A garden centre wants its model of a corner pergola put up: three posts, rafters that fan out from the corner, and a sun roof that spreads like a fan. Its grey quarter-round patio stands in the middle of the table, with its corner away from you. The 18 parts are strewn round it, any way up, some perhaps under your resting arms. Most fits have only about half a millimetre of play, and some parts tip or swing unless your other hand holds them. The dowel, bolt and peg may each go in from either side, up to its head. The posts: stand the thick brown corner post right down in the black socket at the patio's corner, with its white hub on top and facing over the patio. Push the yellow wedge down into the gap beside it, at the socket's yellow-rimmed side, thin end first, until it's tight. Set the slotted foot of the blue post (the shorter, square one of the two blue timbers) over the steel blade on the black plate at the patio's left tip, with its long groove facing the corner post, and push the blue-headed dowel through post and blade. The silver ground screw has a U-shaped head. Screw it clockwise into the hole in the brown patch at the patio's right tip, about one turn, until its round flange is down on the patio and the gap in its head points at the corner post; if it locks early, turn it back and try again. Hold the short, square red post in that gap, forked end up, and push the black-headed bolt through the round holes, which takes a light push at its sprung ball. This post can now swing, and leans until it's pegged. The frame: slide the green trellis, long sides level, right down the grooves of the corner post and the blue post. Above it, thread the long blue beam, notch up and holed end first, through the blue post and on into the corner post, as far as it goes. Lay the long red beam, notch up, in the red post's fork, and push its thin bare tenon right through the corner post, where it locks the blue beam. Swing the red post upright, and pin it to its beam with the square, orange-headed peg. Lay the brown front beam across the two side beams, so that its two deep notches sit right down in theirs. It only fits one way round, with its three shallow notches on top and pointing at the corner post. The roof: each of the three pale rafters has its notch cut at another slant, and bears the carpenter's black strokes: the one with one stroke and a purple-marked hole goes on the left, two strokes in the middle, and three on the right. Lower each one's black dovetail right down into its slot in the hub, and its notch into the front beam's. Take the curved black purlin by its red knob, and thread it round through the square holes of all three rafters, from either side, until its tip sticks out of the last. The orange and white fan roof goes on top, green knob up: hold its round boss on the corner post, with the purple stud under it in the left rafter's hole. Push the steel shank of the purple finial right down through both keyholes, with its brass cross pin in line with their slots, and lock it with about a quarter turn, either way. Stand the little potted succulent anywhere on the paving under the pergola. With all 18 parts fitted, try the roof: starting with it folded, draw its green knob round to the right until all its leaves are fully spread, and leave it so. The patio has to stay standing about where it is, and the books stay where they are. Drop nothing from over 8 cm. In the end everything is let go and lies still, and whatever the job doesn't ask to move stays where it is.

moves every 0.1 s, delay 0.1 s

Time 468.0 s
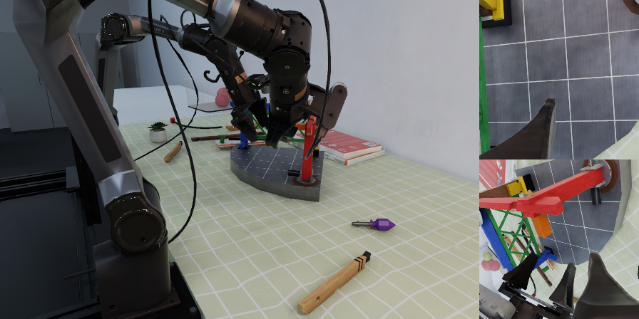C520 R524543405511569572459569441029 L512556445542591503463520409081

L469512533512505509500
L468511533512505509500
L467511532512505509500
L467511531512505509500
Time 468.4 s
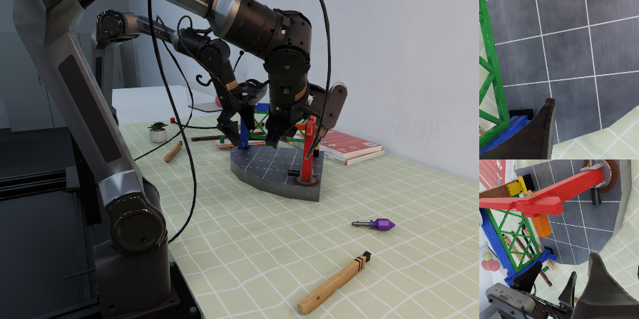C520 R524543405511569572459569441029 L502562455532594512456526414081

L466510531511505510500
L465509531511505510500
L464508531511505510500
L465507531511505510500
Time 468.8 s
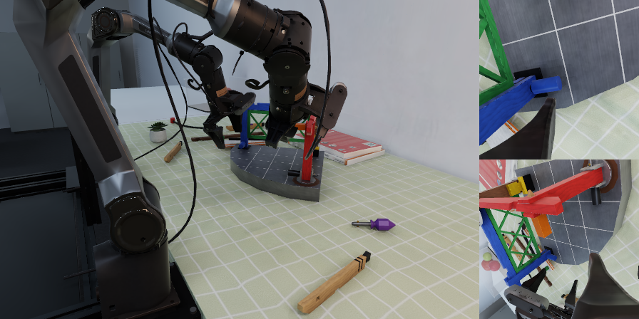C520 R524543405511569572459569441029 L492567465523595521448530420081

L465507532510505511500
L465507533510505511500
L466505535510505511500
L467504536511505511500
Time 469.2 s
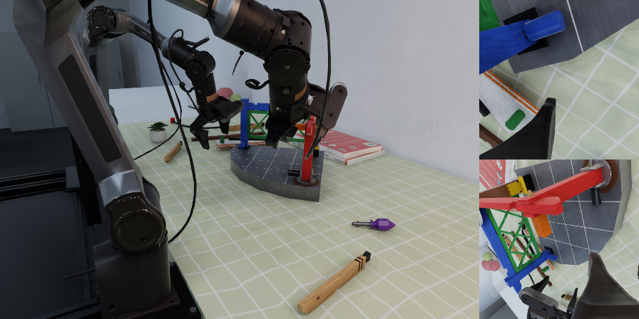C520 R524543405511569572459569441029 L481570475512595529440531426081

L468503537511505511500
L468503537511505511500
L468502537510505512500
L468501537510506512500
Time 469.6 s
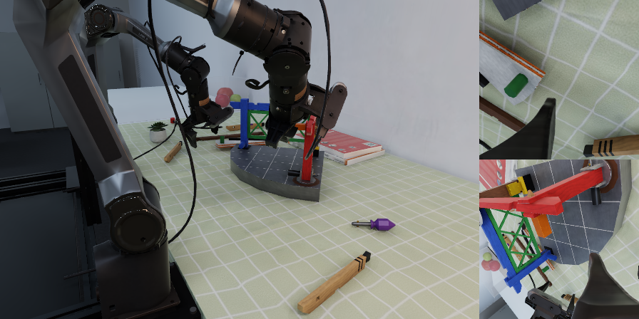C520 R524543405511569572459569441029 L471573486502592539433530432081

L467500537510506513500
L466499536510506513500
L465498535509505513500
L464498533509505514500
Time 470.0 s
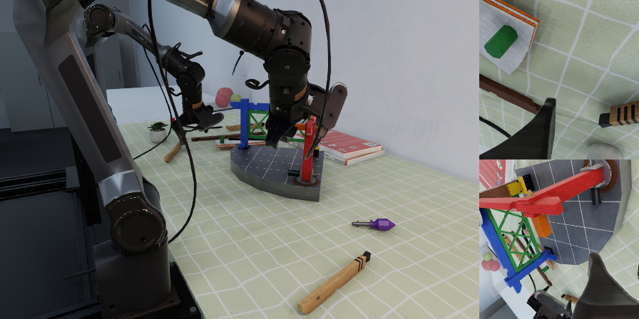C520 R524543405511569572459569441029 L461574498492588547425526439081

L463497532508505515500
L464497530508505514500
L462496528507505515500
L462496526507506515500
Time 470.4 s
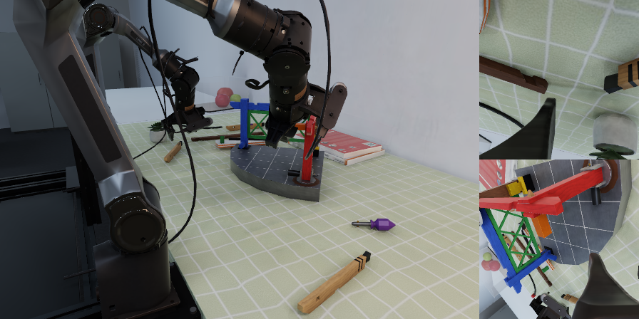C520 R524543405511569572459569441029 L450575508482582554419518444081

L465495523506505514500
L474495517504504510500
L478494514504503509500
L480495511503503509500
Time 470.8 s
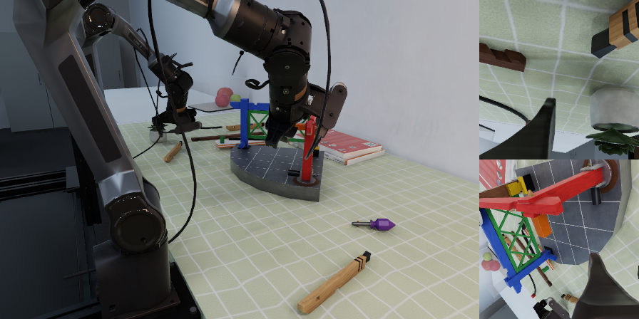C520 R524543405511569572459569441029 L441574514474578558415510449081

L480495510503503508500
L482495509503502507500
L484495508503502506500
L486495507503502506500
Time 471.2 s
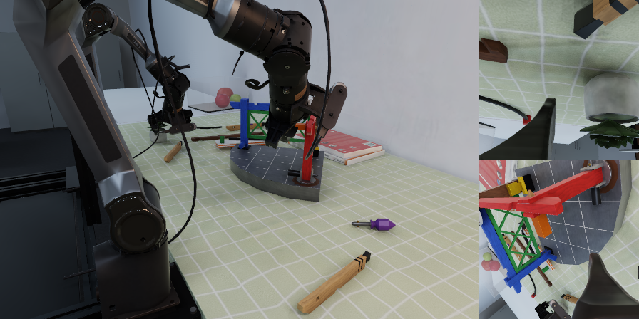C520 R524543405511569572459569441029 L436574517470575559413504451081

L486495507503502506500
L486495507502502506500
L486495507502502505500
L489495505502501504500
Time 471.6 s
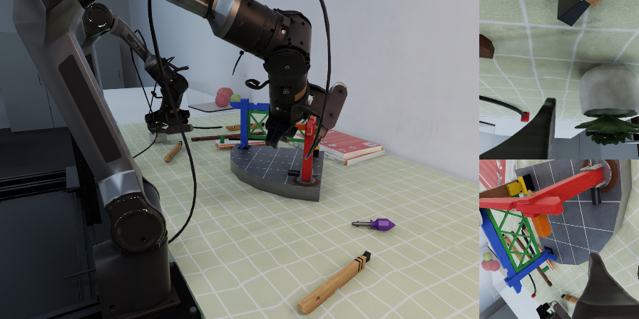C520 R524543405511569572459569441029 L433574518468573560412501452081

L492495503502501503500
L494496502502501502500
L494496502502501502500
L494496502502500502500
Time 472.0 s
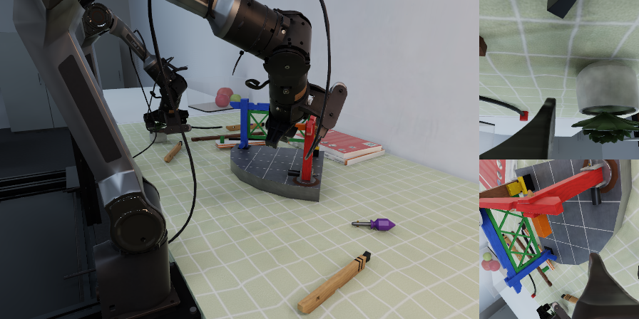C520 R524543405511569572459569441029 L432574519467572561412499453081

L495496502
L495495502
L495495502
L495496502
L496496502
L496496502
L496496502
L496496502
L496496502
L496496502
L497497502
L498499501
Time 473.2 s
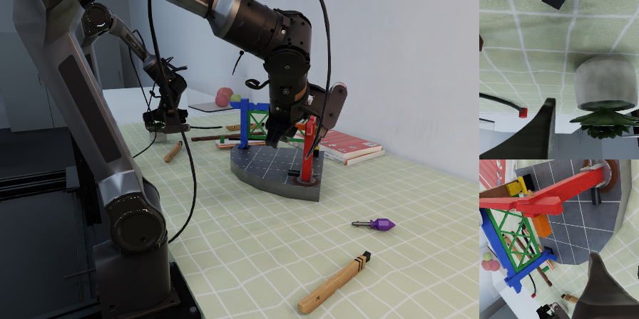C520 R524543405511569572459569441029 L431573519466571562412499453081

hold
hold
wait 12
L496507506501497499500
L493512511501494499500
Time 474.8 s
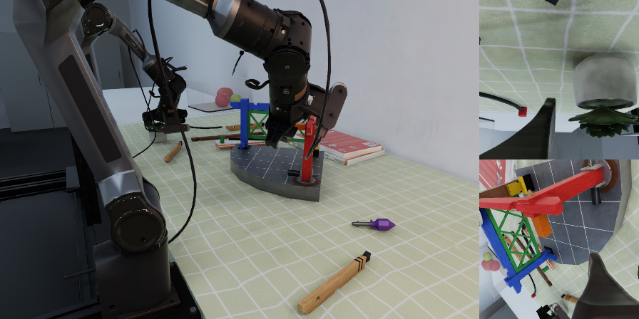C520 R524543405511569572459569441029 L430573520466571562412499453081

L493516512501493498500
L496517511500495498500
L497516508500496498500
L498514507500498498500
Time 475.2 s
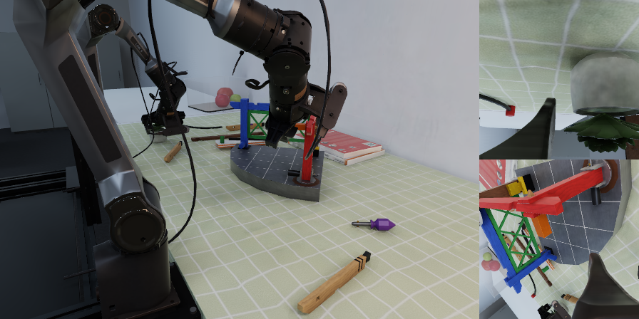C520 R524543405511569572459569441029 L427576524462569561416501446081

L499513505500498498500
L501510503
L501510503
L500510503
